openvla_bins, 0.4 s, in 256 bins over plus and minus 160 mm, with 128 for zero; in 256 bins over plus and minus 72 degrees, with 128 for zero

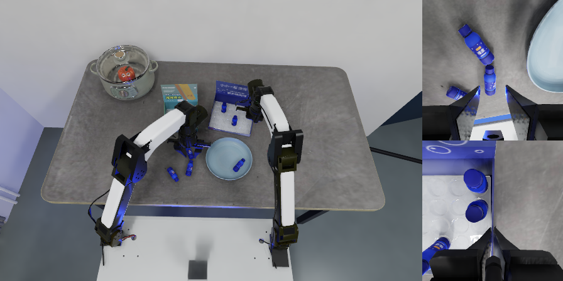R 192 -98 1124, 3 29 96, 97 22 -10, 2. L -83 62 998, 2 68 73, 99 11 -12, 35. Camera 981, 2 -47 -88

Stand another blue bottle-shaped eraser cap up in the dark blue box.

128 128 128 128 128 128 1 127 133 136 123 125 129 102
